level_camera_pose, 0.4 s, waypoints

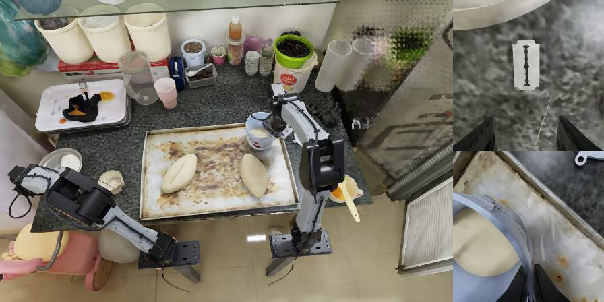R 183 850 587, 6 97 22, 74 11 -67, 6. L -581 918 349, -5 99 17, 93 -2 37, 45. Camera 964, -1 86 51, 100 1 0
R546712397506597522574511433006 L355729337495599517593498537045

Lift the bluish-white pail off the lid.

R546715397506598520574509433000 L352733343499600504591499542046
